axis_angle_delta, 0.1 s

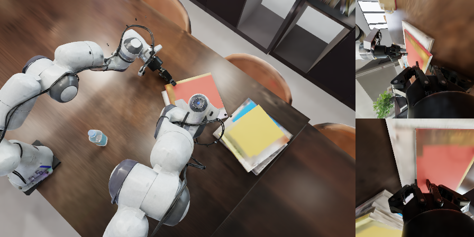R 697 -146 34, 27 8 -96, 57 79 22, 34. L 726 59 33, -4 -92 -40, 22 38 -90, 35. Camera 300 -326 1198, 24 20 -95, 64 -77 0

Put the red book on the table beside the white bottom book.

right position: -1.1 -0.5 4.9; rotation: 0.48 -0.47 0.74 2.1; gripper: 3.4
left position: 0.4 -0.9 3.7; rotation: -0.93 0.36 -0.06 9.8; gripper: 0.1
